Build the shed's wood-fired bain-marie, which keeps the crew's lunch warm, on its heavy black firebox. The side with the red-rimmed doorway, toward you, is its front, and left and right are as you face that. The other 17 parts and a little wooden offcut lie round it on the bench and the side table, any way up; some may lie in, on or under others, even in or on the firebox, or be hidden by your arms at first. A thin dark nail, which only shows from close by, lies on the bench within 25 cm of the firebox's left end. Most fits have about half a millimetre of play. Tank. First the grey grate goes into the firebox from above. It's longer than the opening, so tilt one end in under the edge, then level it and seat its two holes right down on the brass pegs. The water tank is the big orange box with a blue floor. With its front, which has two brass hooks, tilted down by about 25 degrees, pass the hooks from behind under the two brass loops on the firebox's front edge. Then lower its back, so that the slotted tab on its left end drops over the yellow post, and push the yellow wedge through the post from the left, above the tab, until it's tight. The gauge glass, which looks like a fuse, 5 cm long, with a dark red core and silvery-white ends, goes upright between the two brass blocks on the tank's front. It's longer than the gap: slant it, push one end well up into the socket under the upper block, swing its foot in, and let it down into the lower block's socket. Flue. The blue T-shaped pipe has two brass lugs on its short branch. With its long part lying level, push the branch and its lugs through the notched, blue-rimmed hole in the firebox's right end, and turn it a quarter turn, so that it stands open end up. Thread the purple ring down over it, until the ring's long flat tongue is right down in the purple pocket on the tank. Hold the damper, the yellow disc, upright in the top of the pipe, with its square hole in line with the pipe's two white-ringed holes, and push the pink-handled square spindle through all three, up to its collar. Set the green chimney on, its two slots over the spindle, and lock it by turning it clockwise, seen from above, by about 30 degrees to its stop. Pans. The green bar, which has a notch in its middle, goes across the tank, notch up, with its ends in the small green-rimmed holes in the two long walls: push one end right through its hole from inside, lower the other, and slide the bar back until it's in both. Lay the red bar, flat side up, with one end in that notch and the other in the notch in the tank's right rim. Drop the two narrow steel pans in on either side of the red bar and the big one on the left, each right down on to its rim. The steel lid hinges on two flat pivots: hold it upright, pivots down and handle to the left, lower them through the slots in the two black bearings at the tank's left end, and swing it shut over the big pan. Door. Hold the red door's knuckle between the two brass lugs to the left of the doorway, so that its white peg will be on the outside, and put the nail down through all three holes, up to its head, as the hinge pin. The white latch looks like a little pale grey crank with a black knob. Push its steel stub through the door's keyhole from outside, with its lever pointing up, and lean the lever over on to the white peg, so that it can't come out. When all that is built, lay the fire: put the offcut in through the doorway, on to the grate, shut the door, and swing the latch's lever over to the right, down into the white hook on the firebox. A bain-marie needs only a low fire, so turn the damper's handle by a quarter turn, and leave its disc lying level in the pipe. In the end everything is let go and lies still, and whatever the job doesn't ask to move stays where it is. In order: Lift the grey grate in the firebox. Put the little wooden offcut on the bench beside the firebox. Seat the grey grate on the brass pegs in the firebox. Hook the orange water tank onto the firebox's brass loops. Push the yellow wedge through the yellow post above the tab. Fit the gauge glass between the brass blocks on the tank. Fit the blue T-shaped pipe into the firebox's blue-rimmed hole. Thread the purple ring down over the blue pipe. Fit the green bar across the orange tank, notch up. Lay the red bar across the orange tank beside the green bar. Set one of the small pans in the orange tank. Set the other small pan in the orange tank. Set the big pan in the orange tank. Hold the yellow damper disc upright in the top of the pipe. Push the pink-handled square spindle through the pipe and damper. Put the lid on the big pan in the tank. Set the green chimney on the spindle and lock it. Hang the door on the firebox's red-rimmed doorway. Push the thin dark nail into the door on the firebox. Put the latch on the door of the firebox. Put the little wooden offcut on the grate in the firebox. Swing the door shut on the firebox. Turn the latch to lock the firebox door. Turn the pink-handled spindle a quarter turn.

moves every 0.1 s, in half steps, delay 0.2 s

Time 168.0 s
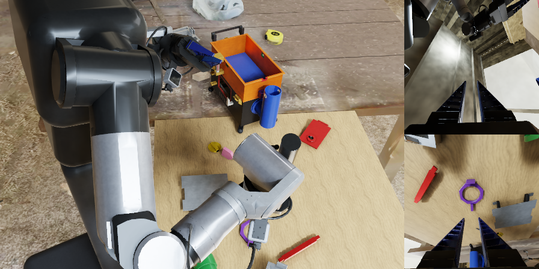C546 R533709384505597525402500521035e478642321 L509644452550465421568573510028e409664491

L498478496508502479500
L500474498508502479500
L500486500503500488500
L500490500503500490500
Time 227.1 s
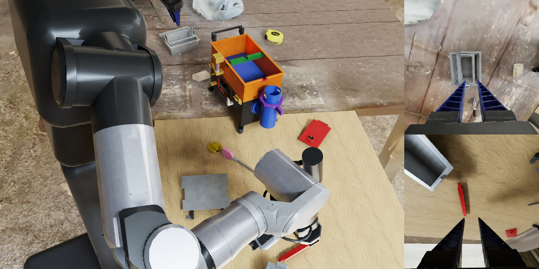C546 R556707369520596520451493587034e484632316 L477695578523597510546499411030e411604539

R496504480494498499500 L493516509
R498502486 L493514507
R499502488496500498500 L493512505
R498504486 L493510505
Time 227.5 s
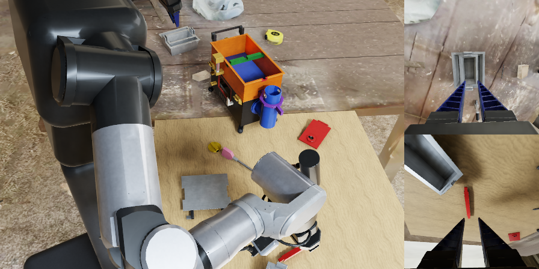C546 R555708365521596516450496587034e483631315 L476698580524597511546499411030e411606539

R497504490496500498500 L495510505
R499502488 L495512505
R497502494 L496508502
L496502502
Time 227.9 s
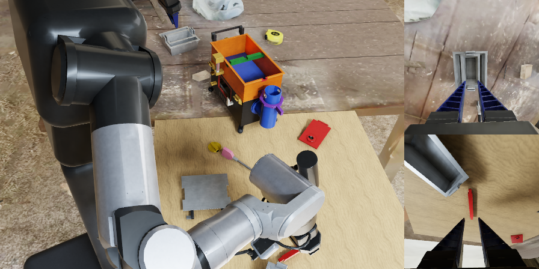C546 R555709363522597514450499587034e482631314 L475699581523597511546499411030e411607539

R500500500 L498500500502500500500
hold
hold
L496502500
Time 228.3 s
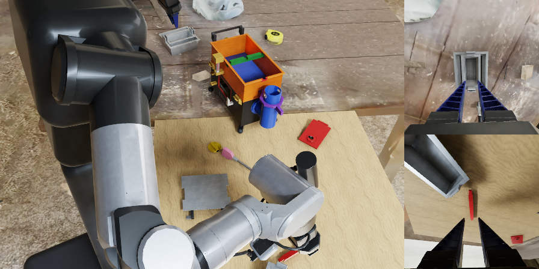C546 R555709362522597513450500587034e482630314 L475699581524596512546500411030e411607539

L496502502
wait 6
R502516502
R504532504
R504538504
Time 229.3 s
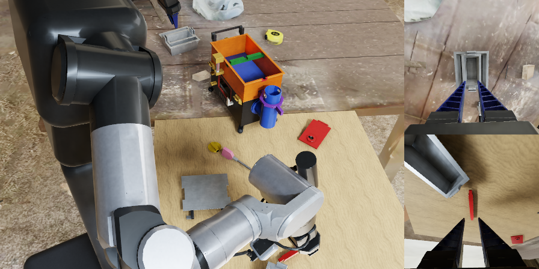C546 R555709362522597513450500587034e482630314 L475700582524596512546500411030e411607539

R506534503
R504524504
R504520502
R506518501
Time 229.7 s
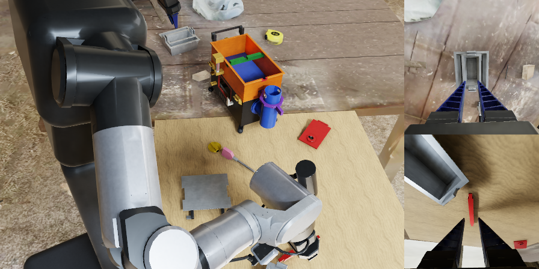C546 R556716363522597513450500587034e482634317 L475700582524596512546500411030e411607539

R504518502
R502514504
R502512502
R504510502
